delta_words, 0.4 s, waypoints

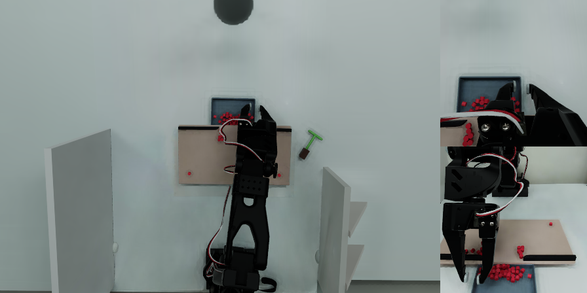R 35 683 -40, 6 85 52, 100 -5 -3, 13. Camera 695, -3 99 -16, 100 3 0

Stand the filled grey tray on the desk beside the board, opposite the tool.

R left 2 down 3 tipaway 0 open 1
